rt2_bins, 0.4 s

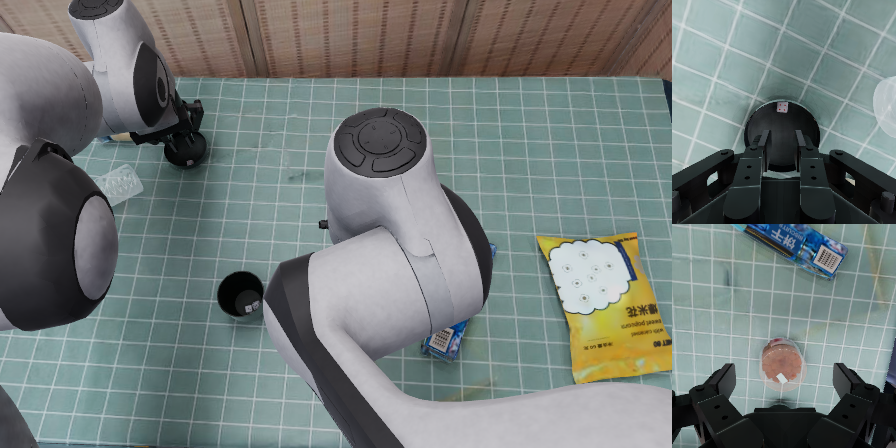R 335 -46 203, 0 0 -100, -100 -6 0, 85. L 626 293 54, 0 0 -100, -37 93 0, 21. Camera 141 -27 850, 37 3 -93, 2 -100 -3

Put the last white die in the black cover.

0 128 128 128 128 128 128 0 128 128 118 128 128 128 191
